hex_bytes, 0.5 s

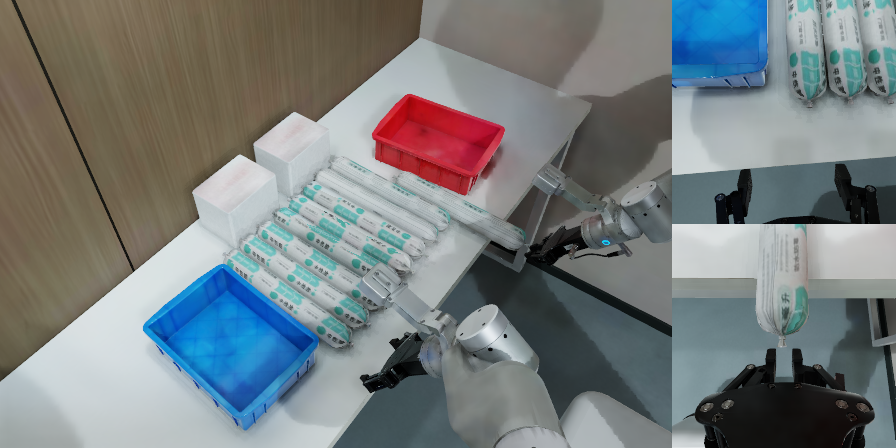R 379 907 721, -45 82 35, 61 -1 79, 15. L 69 822 442, -45 81 37, 63 0 78, 69. Camera 919, 0 75 66, 100 1 0

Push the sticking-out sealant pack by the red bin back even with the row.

90B7F38CB8037FE7FBFFF800800800800800800010
